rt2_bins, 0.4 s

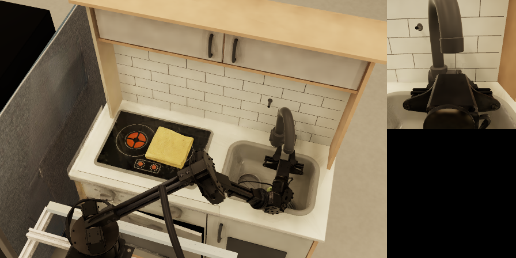R 395 -326 48, 100 8 1, 8 -100 -2, 25. Camera -333 -337 1066, 56 20 -80, 34 -94 0

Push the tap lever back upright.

0 133 130 128 129 128 130 138
